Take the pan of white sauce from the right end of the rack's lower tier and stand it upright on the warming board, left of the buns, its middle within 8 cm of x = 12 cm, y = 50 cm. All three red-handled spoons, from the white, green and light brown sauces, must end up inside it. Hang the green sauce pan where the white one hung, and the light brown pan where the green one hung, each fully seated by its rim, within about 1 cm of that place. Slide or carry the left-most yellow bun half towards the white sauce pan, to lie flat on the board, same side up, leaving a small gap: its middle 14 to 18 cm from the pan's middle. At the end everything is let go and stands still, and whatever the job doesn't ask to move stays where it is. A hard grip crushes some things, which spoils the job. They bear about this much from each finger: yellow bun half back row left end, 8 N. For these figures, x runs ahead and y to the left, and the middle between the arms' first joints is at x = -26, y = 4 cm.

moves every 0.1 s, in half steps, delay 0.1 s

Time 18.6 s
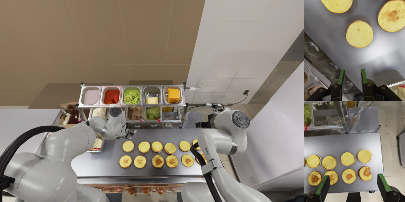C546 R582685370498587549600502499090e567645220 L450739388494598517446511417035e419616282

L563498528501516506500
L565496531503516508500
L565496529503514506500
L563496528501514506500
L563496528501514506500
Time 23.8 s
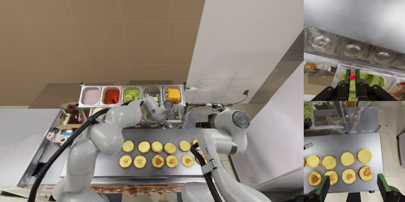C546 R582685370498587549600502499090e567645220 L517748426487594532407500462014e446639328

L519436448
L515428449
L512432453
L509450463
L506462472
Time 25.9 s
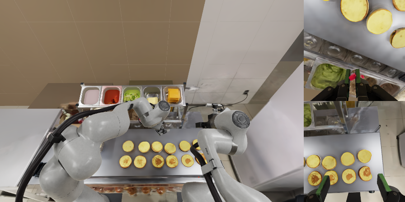C546 R582685370498587549600502499090e567645220 L500727397482595526417500444014e433621302

L439498470499484496490
L435496475499482496490
L432500479499482496490
L433500487497482496490
L435502489497482496490
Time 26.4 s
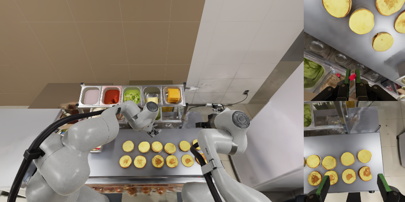C546 R582685370498587549600502499090e567645220 L483727391482596521427501431014e426618291

L432500495497480496490
L430500493499480494490
L432500493499482494490
L430502493497482496490
L432502493497482496490
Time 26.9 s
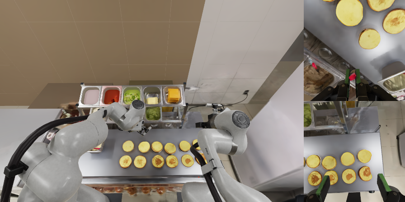C546 R582685370498587549600502499090e567645220 L464727390483597515441502419014e421617284

L432500495497482496490
L432498493497482494490
L432500493497480494490
L432500493497480496490
L432500493497482496490
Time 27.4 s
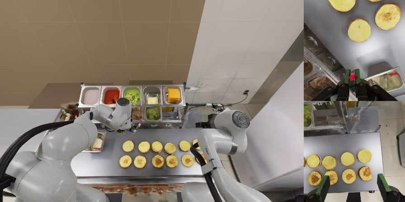C546 R582685370498587549600502499090e567645220 L446727388485599509457502410014e418616279

L432500495497482496490
L430500495497482496490
L432500493499482496490
L434502493499482496490
L432508493497482496490
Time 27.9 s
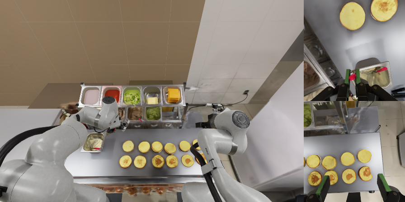C546 R582685370498587549600502499090e567645220 L428727387488599505474501403014e415616276

L436522498497486496490
L439532500498490498490
L451546504500494498490
L455554506500496500490
L461560509
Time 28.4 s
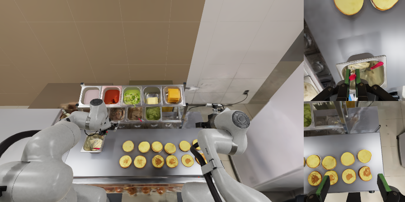C546 R582685370498587549600502499090e567645220 L413736386491600502483500401014e414616280

L462560509
L469554508
L477536505
L483528506
L485526504
